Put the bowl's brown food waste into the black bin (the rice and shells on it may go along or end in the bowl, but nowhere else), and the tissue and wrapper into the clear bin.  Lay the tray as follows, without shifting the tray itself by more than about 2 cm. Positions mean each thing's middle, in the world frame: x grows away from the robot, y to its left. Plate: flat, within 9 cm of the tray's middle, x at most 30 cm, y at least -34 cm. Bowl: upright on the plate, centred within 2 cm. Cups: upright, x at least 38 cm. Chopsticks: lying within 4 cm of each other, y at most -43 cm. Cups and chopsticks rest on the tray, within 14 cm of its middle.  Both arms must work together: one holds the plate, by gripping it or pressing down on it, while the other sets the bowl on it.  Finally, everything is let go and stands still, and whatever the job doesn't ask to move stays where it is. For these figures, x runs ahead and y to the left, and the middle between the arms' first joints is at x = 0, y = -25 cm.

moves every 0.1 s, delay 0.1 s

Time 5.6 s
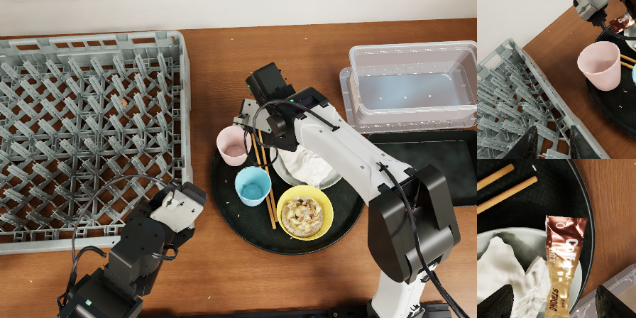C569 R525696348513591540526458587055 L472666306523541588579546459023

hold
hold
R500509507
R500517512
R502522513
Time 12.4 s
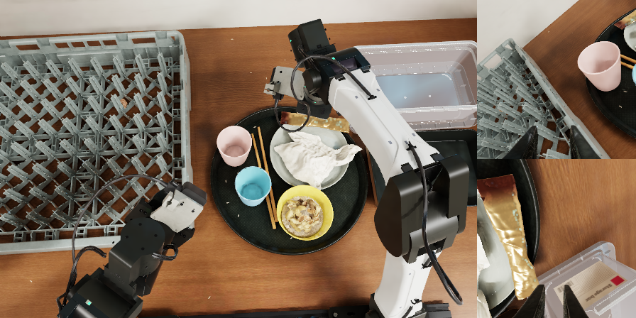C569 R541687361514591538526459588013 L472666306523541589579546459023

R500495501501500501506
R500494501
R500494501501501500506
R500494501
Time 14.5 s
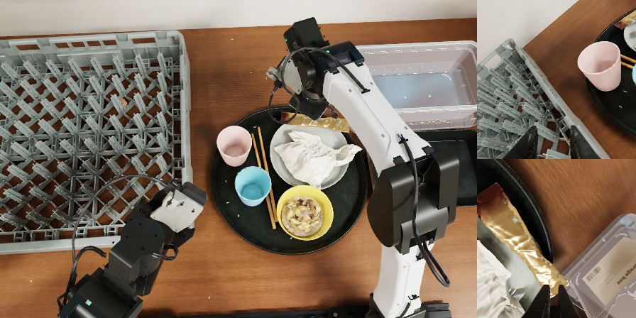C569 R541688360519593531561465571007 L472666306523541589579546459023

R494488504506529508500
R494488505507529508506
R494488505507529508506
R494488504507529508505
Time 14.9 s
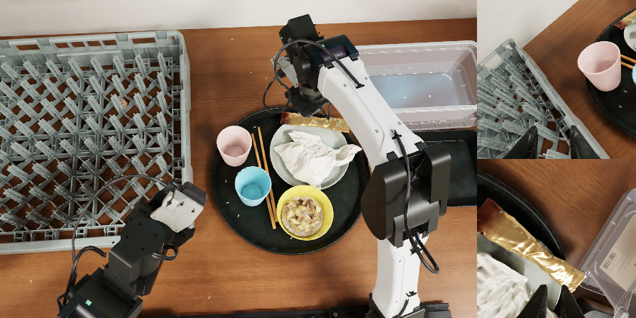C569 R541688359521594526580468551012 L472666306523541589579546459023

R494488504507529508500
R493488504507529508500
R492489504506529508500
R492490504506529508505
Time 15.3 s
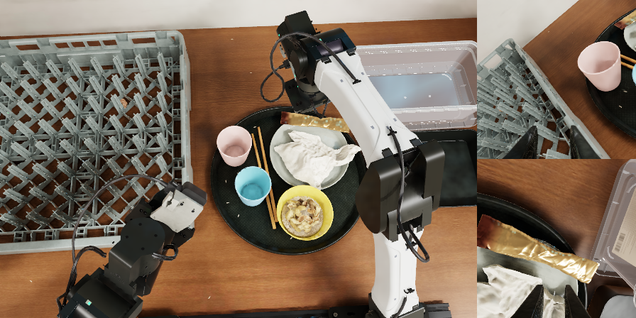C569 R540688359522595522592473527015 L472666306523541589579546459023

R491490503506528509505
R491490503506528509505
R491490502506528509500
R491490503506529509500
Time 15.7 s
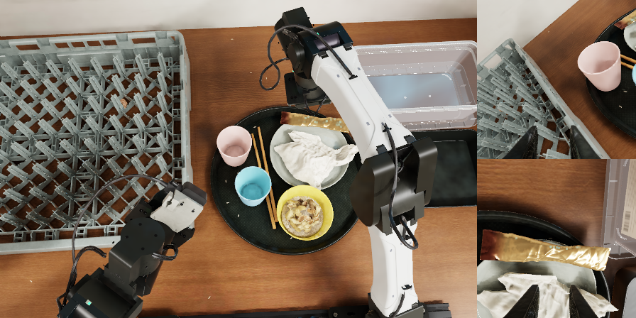C569 R540688360522596518597478500022 L472666306523541589579546459023

R491491502506529509500
R491491503506529509505
R492491502506529509505
R492491502505528509505
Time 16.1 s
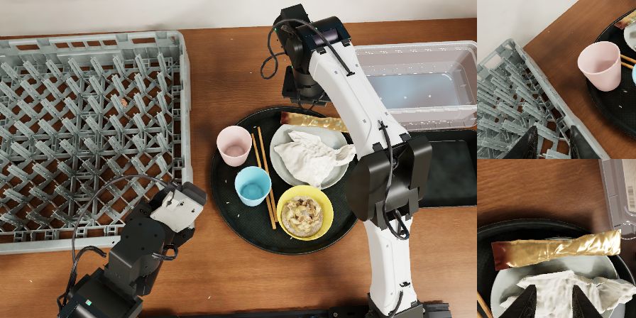C569 R539688360520597515595484474026 L472666306523541589579546459023

R493492502505528509500
R493492502505529509500
R494492502505529509500
R494492502505529509505
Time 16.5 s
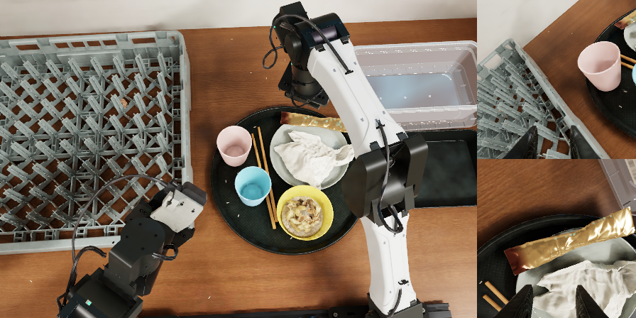C569 R537688360517598512586491450029 L472666306523541589579546459023

R494492502505529509505
R495493502504529508505
R496493502504530508500
R497494502504530508500
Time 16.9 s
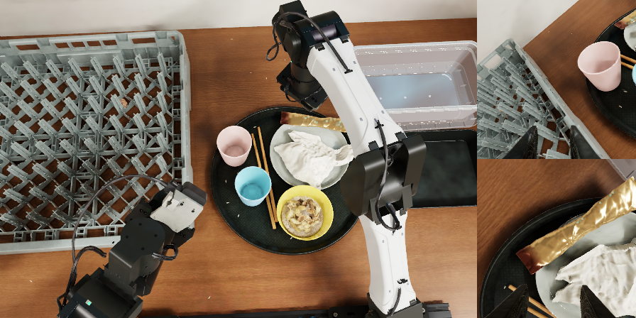C569 R535688359513599510570498429036 L472666306523541589579546459023

R497493502504530508500
R498493501503530508505
R497494501503530508505
R497494502503530508500
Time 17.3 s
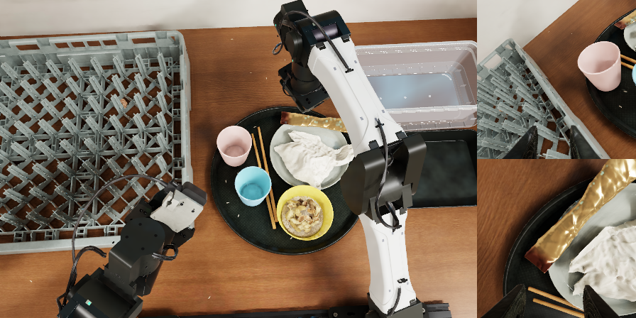C569 R534688359509599509548503413040 L472666306523541589579546459023

R498495501503529508500
R498496501503529508505
R498498501503529508505
R498496500503530508505
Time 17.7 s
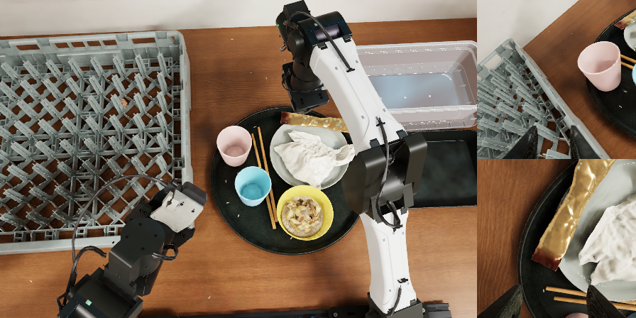C569 R533690359505600507523506403045 L472666306523541589579546459023

R498493499503530508500
R499493499502524506500
R499493500502517504500
R500494501503512503500
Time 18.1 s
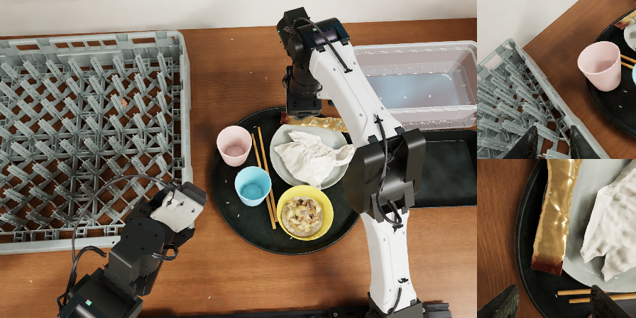C569 R533695358502600505499505400048 L472666306523541589579546459023

R500496501502509502500
R501496500502507502500
R501494501502506501500
R501496501501505501500
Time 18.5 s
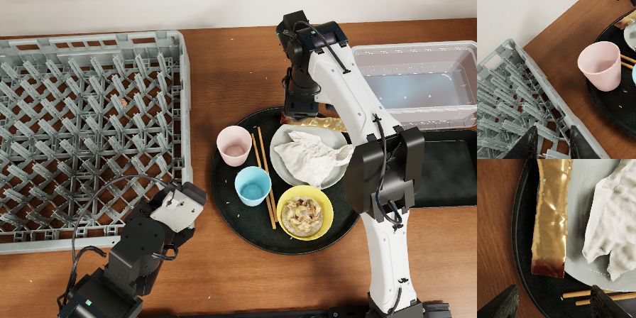C569 R532697358501600504491504400048 L472666306523541589579546459023

R501496501501505501500
R501497501501504501500
R501497501501504501500
R502496501501503500500
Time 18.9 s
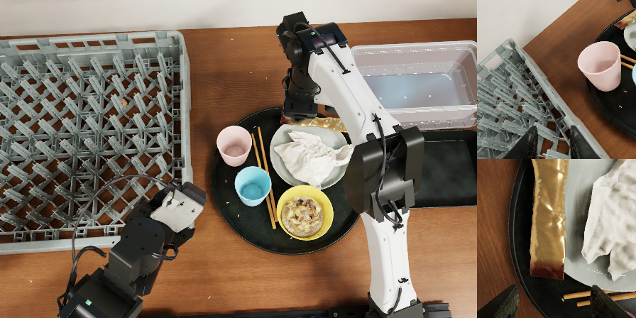C569 R532698358500600504489504401048 L472666306523541589579546459023

R502495501502503500500
R502495502
R502494501
R502492502
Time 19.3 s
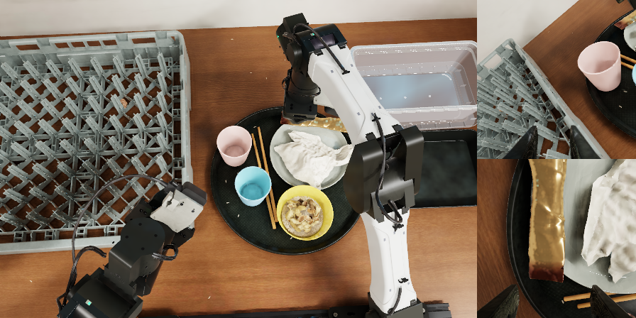C569 R532699358500600503488503401048 L472666306523541589579546459023

R502493502
R501492502
R502493502
R502492502
R502492502
R502492502
R502493502
R502492502
R502492502
R502492502
R502492502
R502492502
R501493502
R501493502
R501493501
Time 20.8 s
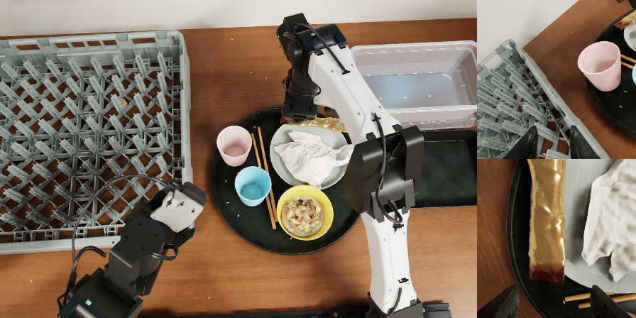C569 R532699358500600503487503401048 L472666306523541589579546459023

R501493501
R501493501
R501493501
R501493501
R501494501
R502495501
R502495500501500499500
R502494500
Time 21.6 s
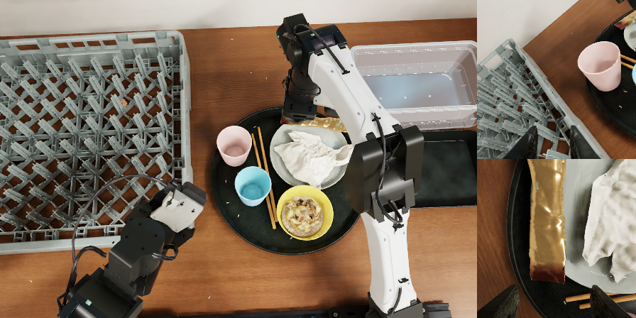C569 R532699358500600503486503401048 L472666306523541589579546459023

R501493501
R501493501
R501493502
R501493502
R501493502
R501493502
R501493502
R501493502
R501493502
R501493502
R501493502
R500494502
R500494502
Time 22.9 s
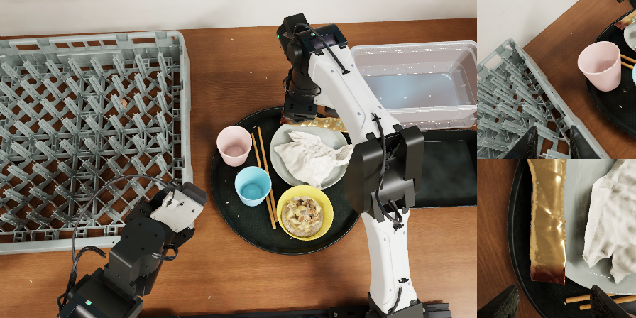C569 R533699358501600504486504401048 L472666306523541589579546459023

R500495501
R499496501
R499497501
R499497501
R499496501
R499497500
R499497500
R499497500
R499498500
R499497500
R500498500
R500498500
R500509501498500501500
R500519502495501501500
R501526503494501502500
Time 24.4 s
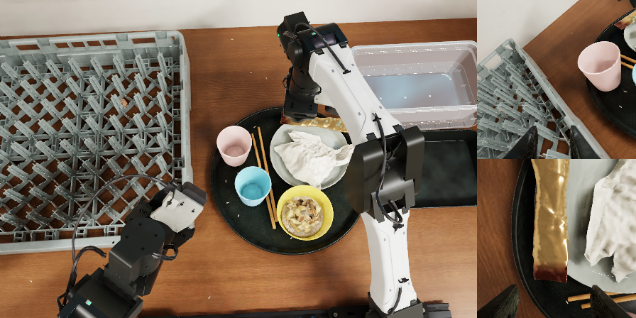C569 R533698359501600505486505401048 L472666306523541589579546459023

R500530502493501502500
R499532499493500502500
R497528499495500502500
R496526499496499502500
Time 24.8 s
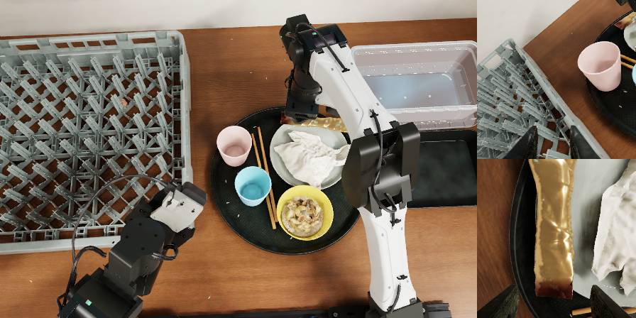C569 R534702360501600501484502401048 L472666306523541589579546459023

R497527497495499501500
R498530494494499501500
R499532494494499500500
R499532493493499500500
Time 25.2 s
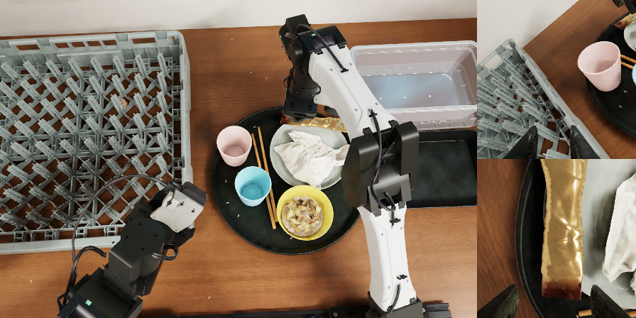C569 R534704362500600503484503401048 L472666306523540589579546459023

R499530493493499500500
R499528493494499501500
R499525494495499501500
R499522493494499501500
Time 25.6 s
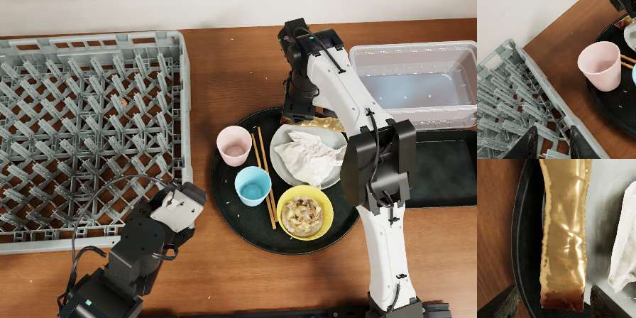C569 R534707362500600503484503401048 L472666306523540589579546459023

R499519493495499501500
R499519493495499501500
R499519493495499501500
R499518494495499501500
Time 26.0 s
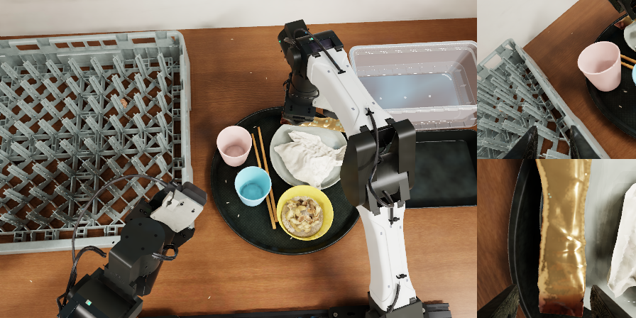C569 R534708361500600502484502401048 L472666306523540589579546459023

R499518494495499501500
R499518494495499501500
R498518494495499501500
R498518494495499501500
R499517494495499501500
R499515495496499501500
R499515495496499500500
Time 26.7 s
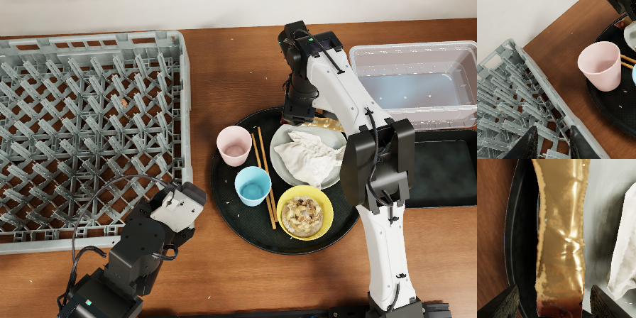C569 R534708361500600501484501401048 L472666306523540589579546459023

R499515495496499500500
R499515495496499500500
R499515495496499500500
R499514495496499500500
R499514495496499500500
R499512495497499500500
R499509496
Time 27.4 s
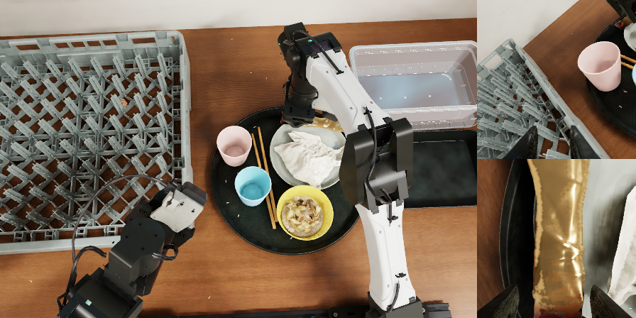C569 R534710361500600500484500401048 L472666306523540589579546459023

R499508496
R498507497
R498507497
R498507497
R498508496
R498509496
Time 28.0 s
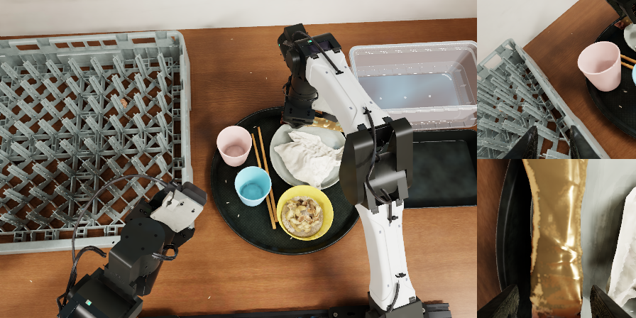C569 R534711361500600499484500401048 L472666306523540589579546459023

R498507496
R498504497
R498504498
R498503498
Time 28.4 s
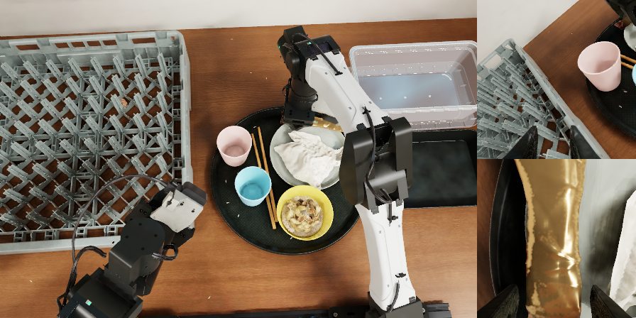C569 R534712360501600499484499401048 L472666306523540589579546459023

R498503498
R498503498
R498503498
R498503498
R498503498
R498503498
R497503498
R498503498
R498502499
R499502499
R499502499
R499502499
R499502499
R499502499
hold
R499502499
R499502499
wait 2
R500501500499500500495
R500501500499500500495
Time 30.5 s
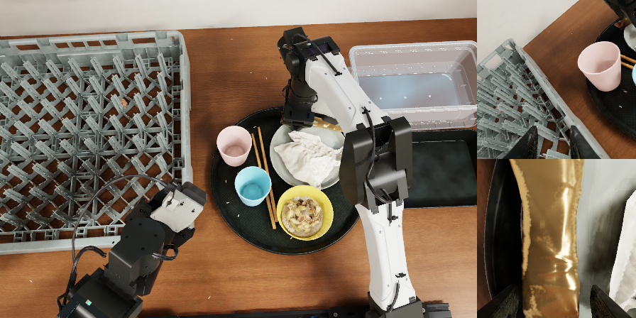C569 R534712360500600498484498401047 L472666306523540589579546459023

R500500500500500500493
R499499501500500500493
R500499500500500500493
R500498501500500500493
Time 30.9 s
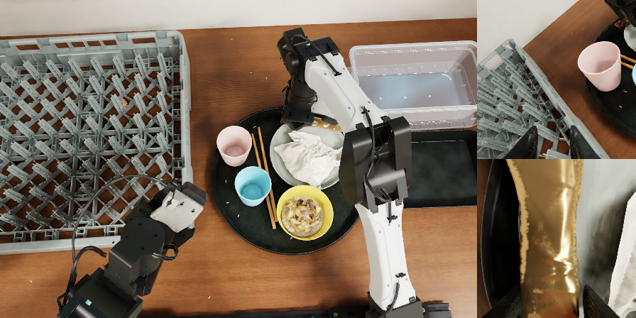C569 R534713360500600498484498401037 L472666306523540589579546459023

R500499500500500500493
R499498501500500500493
R500498500500500500493
R500499501500500500495
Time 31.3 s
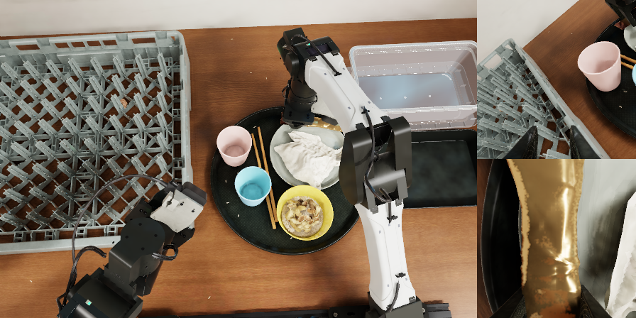C569 R534713360500600498484498401032 L472666306523540589579546459023

R500499501500500500495
R500498501500500500506
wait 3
R499498501
R499498502
R499498502
R500498502
R499498502
R499498502
R499498502
R500498502
R500498502
R499498502
R499498502
R499498502
R500498502
R500498502
hold
R500498501
R500498501
hold
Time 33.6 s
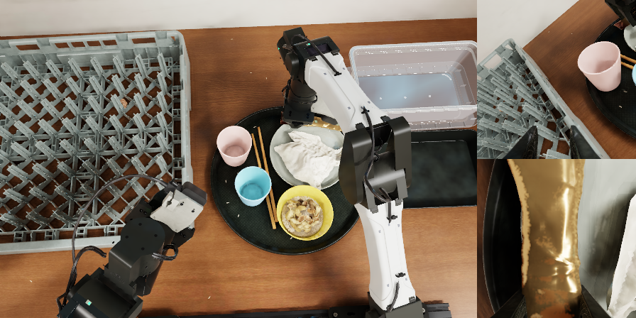C569 R534713360500600498485498401031 L472666306523540589579546459023

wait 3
R498487505503500501500
R497475509506500502500
R494463506513500505500
R493454500519500507500
R493442493523501509500
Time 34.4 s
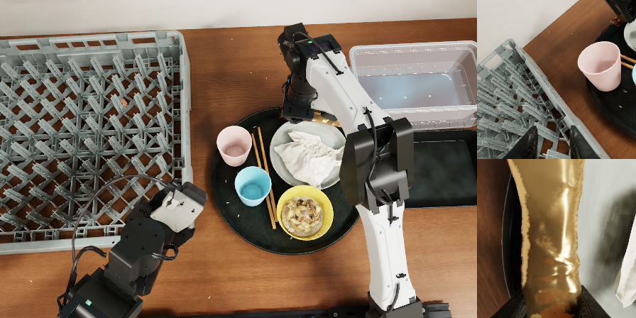C569 R533710362498600504485504401031 L472666306523540589579546459023

R492434491524501510500
R490438488523501510500
R489446486521500510500
R491450485520500509500
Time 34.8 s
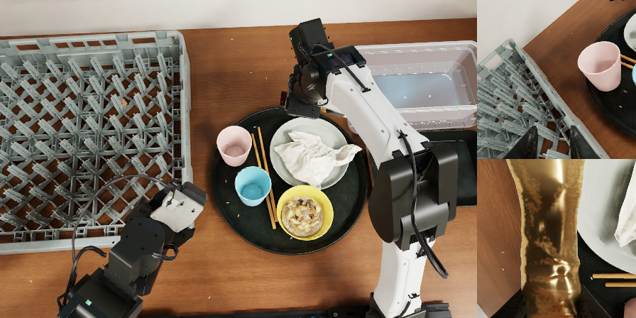C569 R531692362487594532483529406031 L472666306523540589579546459023

R493450485520501509500
R508449490519500507500
R522450495518499505500
R534466501511497501500
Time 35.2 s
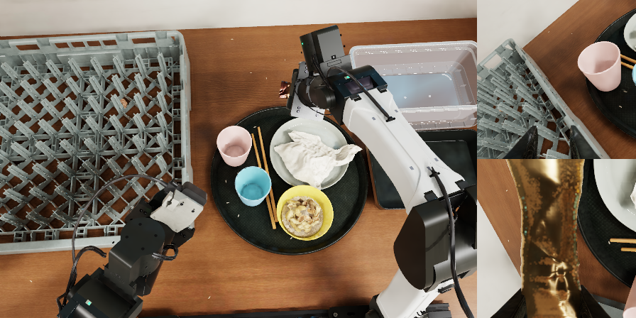C569 R529677360479583551480548414031 L472666306523540589579546459023

R543482506504497497500
R544494508499495494500
R527493507500495496500
R526494511501494496500
